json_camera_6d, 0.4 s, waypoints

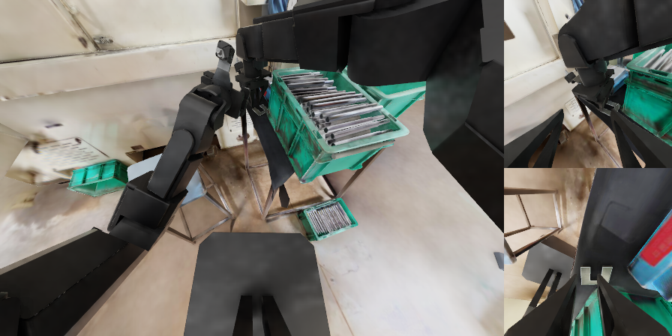R 10 -242 516, 7 60 80, 84 -47 27, 29. L -46 -225 391, 32 -69 65, 91 42 0, 67. Base. Camera 352, 1 -50 -86
{"right": {"position": [0.010, -0.242, 0.516], "rotation": [-0.539, -0.648, 0.538, 0.839, -0.470, 0.275], "gripper": 0.029}, "left": {"position": [-0.046, -0.225, 0.391], "rotation": [0.270, -0.594, -0.758, 0.908, 0.418, -0.005], "gripper": 0.067}, "base": [0.000, 0.000, 0.000]}

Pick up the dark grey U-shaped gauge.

{"right": {"position": [0.010, -0.232, 0.528], "rotation": [-0.540, -0.647, 0.538, 0.838, -0.470, 0.276], "gripper": 0.029}, "left": {"position": [-0.046, -0.225, 0.392], "rotation": [0.270, -0.594, -0.757, 0.909, 0.418, -0.004], "gripper": 0.067}, "base": [0.000, 0.000, 0.000]}
